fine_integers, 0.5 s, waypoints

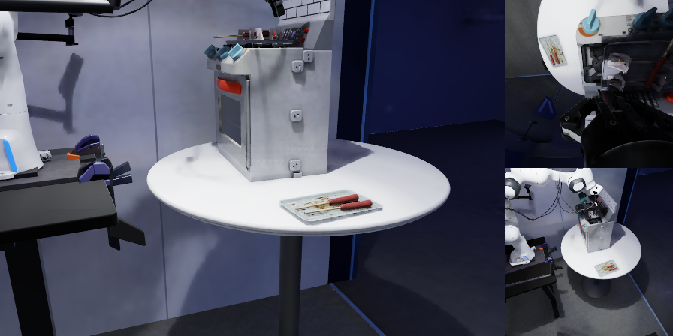R 692 -81 460, 34 -5 -94, 18 98 1, 25. Camera 134 -1094 367, 41 86 -29, 90 -43 0
69226,-8126,45975,2535,27832,-249,2460

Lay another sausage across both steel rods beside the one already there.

69188,-25692,34751,2509,27931,-87,2503
